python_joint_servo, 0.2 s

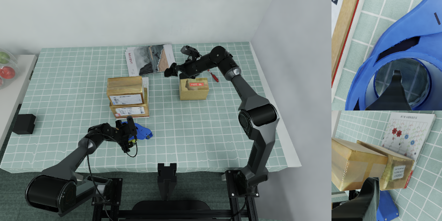R joints 17 110 -104 48 65 -14, 423 -22 222, 18 73 -66, 35 -67 -65, 99. L joints -14 71 -30 -25 37 79, 209 186 49, 21 -35 -91, -95 -29 -11, 63. Camera -92 46 891, 46 -3 -89, -5 -100 1
right.servo_j([0.291, 1.928, -1.812, 0.837, 1.139, -0.244])
right.gripper.move(0.099)
left.servo_j([-0.236, 1.237, -0.518, -0.433, 0.641, 1.378])
left.gripper.move(0.063)

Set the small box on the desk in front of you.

right.servo_j([0.211, 1.925, -1.746, 0.794, 1.123, -0.859])
